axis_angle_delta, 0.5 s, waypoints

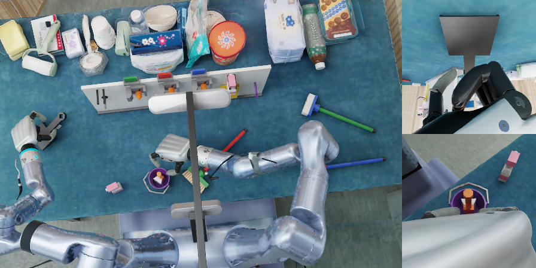R 249 92 85, -54 44 -71, 64 77 -1, 27, tips -9 93 118, -23 122 145, -32 79 99, -43 85 79, -59 88 69. L 421 448 55, 47 -63 -62, 81 59 0, 42, tips 15 90 125, 34 130 144, 27 81 76, 46 85 70, 60 86 57. Camera -5 -4 1591, 23 -2 -97, -8 -100 0

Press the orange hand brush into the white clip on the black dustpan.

right position: -1.7 1.3 -2.1; rotation: 0.43 0.40 -0.81 0.5; gripper: 2.0; thumb: 0.0 0.0 0.0; index: 0.0 0.0 0.0
left position: 1.5 -2.1 -1.9; rotation: -0.25 0.97 -0.07 0.2; gripper: 2.9; thumb: -0.1 0.2 -0.2; index: 0.0 -0.3 0.0
